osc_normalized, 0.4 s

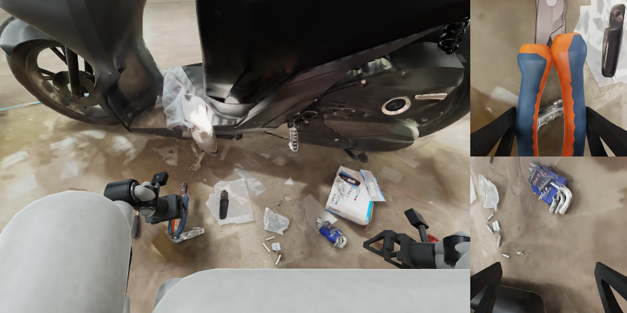R 312 -322 132, 40 46 -79, -17 -81 -56, 85. L 449 245 96, 34 -33 -88, 2 -93 35, 59. Base. Camera 63 60 752, 70 0 -72, 0 -100 0

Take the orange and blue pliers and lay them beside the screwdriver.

[-0.174, -0.306, -0.041, -0.265, 0.098, -0.062, -0.91, 0.004, 0.178, -0.096, 0.288, 0.075, 0.027, 0.59, 0.000, 0.000, 0.000]
